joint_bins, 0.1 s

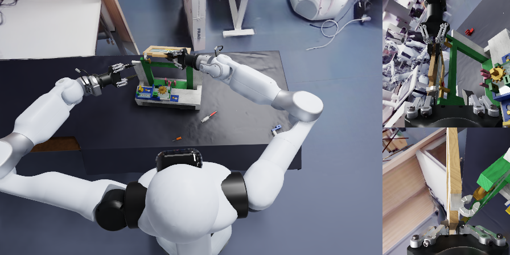R joints 21 48 -60 89 -150 -1 12, 653 48 287, 52 79 -32, -64 11 -76, 12. L joints 113 25 -62 -94 -31 -31 12, 586 191 288, 51 -76 -40, -60 3 -80, 45. Camera -28 -21 1167, 34 -2 -94, -9 -100 -1

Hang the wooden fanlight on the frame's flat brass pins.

128 128 128 128 128 128 128 0 128 128 128 128 128 128 128 131
